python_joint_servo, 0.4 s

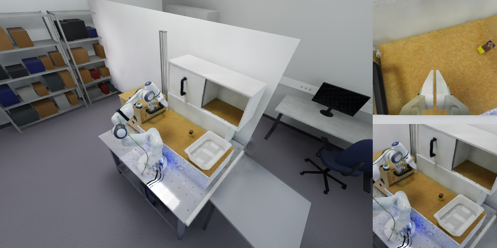R joints -23 -74 36 -139 26 102 61, 302 168 296, 49 -16 -86, -27 -96 2, 4. Camera -615 -879 1257, 58 48 -66, 67 -74 6
arm.servo_j([-0.401, -1.291, 0.622, -2.434, 0.457, 1.774, 1.068])
arm.gripper.move(0.004)

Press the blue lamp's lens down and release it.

arm.servo_j([-0.291, -1.216, 0.620, -2.346, 0.505, 1.728, 0.996])
arm.gripper.move(0.003)
